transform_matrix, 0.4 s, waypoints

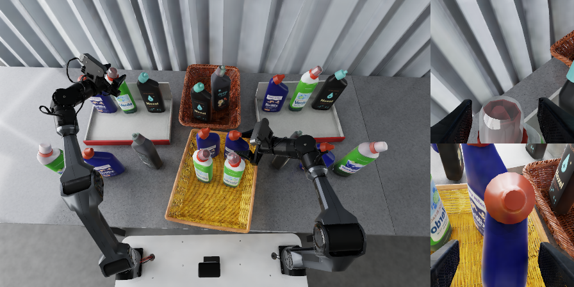R 360 -110 168, 31 80 -51, 93 -36 0, 67. L 612 334 251, 84 -41 -35, -52 -79 -33, 57. Camera -4 -8 926, 44 -1 -90, -2 -100 1
right matrix: 0.188 0.931 0.313 0.360 0.478 -0.365 0.799 -0.110 0.858 0.000 -0.514 0.168; gripper: 0.067
left matrix: 0.140 -0.519 0.843 0.612 -0.461 -0.788 -0.409 0.334 0.877 -0.331 -0.349 0.251; gripper: 0.057

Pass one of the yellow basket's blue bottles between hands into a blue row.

right matrix: 0.185 0.926 0.329 0.369 0.476 -0.377 0.794 -0.097 0.860 0.010 -0.511 0.142; gripper: 0.063
left matrix: 0.141 -0.516 0.845 0.612 -0.457 -0.791 -0.407 0.334 0.878 -0.329 -0.348 0.250
